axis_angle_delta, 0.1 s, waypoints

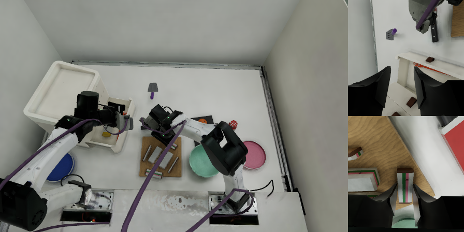R 264 -25 33, 11 20 -97, 85 -53 -1, 26. L 328 166 203, 48 -64 -60, -77 1 -64, 42. Camera -89 -42 963, 47 0 -88, 3 -100 2

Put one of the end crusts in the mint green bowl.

right position: 0.0 -0.6 6.2; rotation: 0.63 -0.74 -0.23 2.2; gripper: 2.4
left position: 0.0 0.0 0.0; rotation: 0.09 -0.84 0.53 0.4; gripper: 4.2
